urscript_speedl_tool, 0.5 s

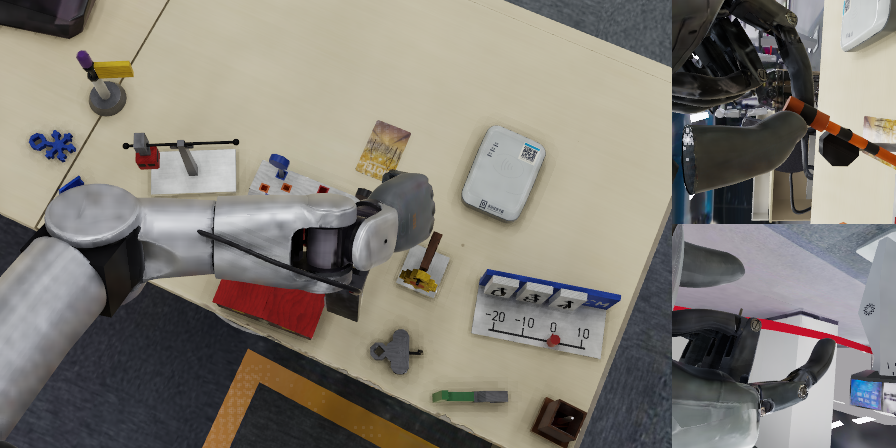R 384 1063 -4, 26 91 31, 21 -37 91, 60, tips -69 126 35, -20 212 74, -19 121 31, -40 123 35, -59 115 34. L 51 1102 332, -36 69 63, -92 -35 -15, 8, tips 45 -121 79, 40 -140 115, 16 -111 61, -1 -116 67, -23 -112 66. Camera 1228, 0 96 28, 100 0 0

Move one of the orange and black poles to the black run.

speedl(in_tool([0.000, 0.000, 0.000, 0.00, 0.00, 0.00]), a=5) # right
rq_move(0) # right
set_thumb([0.000, 0.000, 0.000]) # right
set_index([0.000, 0.000, 0.000]) # right
set_middle([0.000, 0.000, 0.000]) # right
set_ring([0.000, 0.000, 0.000]) # right
set_little([0.000, 0.000, 0.000]) # right
speedl(in_tool([0.005, 0.000, 0.011, 0.00, 0.00, 0.00]), a=5) # left
rq_move(255) # left
set_thumb([0.000, 0.000, 0.000]) # left
set_index([0.000, 0.000, 0.000]) # left
set_middle([0.000, 0.000, 0.000]) # left
set_ring([0.000, 0.000, 0.000]) # left
set_little([0.000, 0.000, 0.000]) # left
